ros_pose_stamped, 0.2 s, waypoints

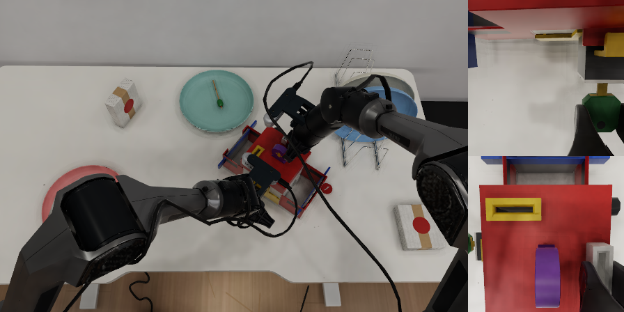R 383 -147 143, 18 19 -96, 79 -61 3, 15. L 268 -42 62, 24 -9 -97, -59 -80 -7, 27. Camera -2 1 854, 44 -2 -90, -1 -100 2
right_pose: {position: {x: 0.3832, y: -0.1466, z: 0.1429}, orientation: {x: -0.888, y: -0.440, z: -0.127, w: 0.047}}
right_gripper: {position: 0.0149}
left_pose: {position: {x: 0.2676, y: -0.0421, z: 0.0623}, orientation: {x: 0.941, y: -0.313, z: 0.129, w: 0.006}}
left_gripper: {position: 0.0271}

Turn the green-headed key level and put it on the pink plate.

right_pose: {position: {x: 0.3786, y: -0.1430, z: 0.1409}, orientation: {x: -0.893, y: -0.431, z: -0.119, w: 0.054}}
right_gripper: {position: 0.0000}
left_pose: {position: {x: 0.2610, y: -0.0282, z: 0.0622}, orientation: {x: 0.944, y: -0.298, z: 0.141, w: 0.023}}
left_gripper: {position: 0.0000}
